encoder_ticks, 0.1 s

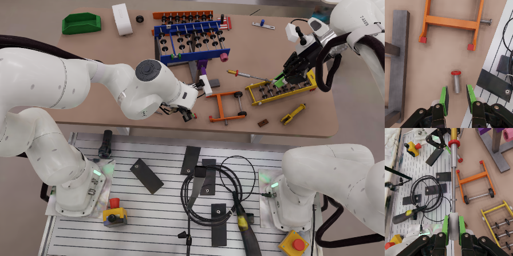R joints 8 -41 -11 -149 29 92 -85, 269 -288 229, -25 59 -77, 94 -4 -34, 14. L joints -49 -18 -13 -159 -11 163 12, 218 6 71, 14 -30 -94, -91 -43 0, 30. Camera -258 -27 1010, 40 1 -92, 6 -100 1
2142,1577,1919,356,2376,3093,1077,14,1492,1845,1898,238,1925,3897,2186,30

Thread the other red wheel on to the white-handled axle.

2142,1577,1919,356,2376,3093,1077,0,1498,1856,1891,239,1933,3904,2174,30
